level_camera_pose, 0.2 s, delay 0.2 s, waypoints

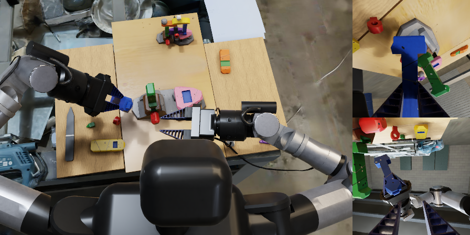R -26 889 290, -98 20 7, -7 0 -100, 37. L -152 910 366, 61 79 6, 35 -34 88, 22. Camera 1063, 1 94 33, 100 -1 0
R493722322402520507493500400037 L462727342561579506535466588022

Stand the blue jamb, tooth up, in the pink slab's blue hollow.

R493722322402520507493500400038 L481718327576565497512491599012
